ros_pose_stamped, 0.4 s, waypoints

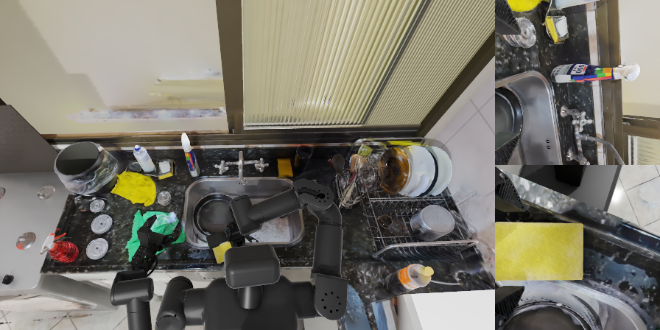R 260 70 200, -6 17 -98, 94 34 0, 88. L 370 331 316, 91 -27 -30, -28 -96 1, 108. Camera -93 9 1408, 55 -2 -84, -4 -100 0
right_pose: {position: {x: 0.2602, y: 0.0698, z: 0.2002}, orientation: {x: -0.572, y: -0.816, z: -0.051, w: 0.073}}
right_gripper: {position: 0.0881}
left_pose: {position: {x: 0.3698, y: 0.3306, z: 0.3155}, orientation: {x: 0.800, y: -0.112, z: 0.584, w: 0.087}}
left_gripper: {position: 0.1080}

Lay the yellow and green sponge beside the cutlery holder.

right_pose: {position: {x: 0.2613, y: 0.0683, z: 0.1821}, orientation: {x: -0.572, y: -0.815, z: -0.051, w: 0.071}}
right_gripper: {position: 0.0878}
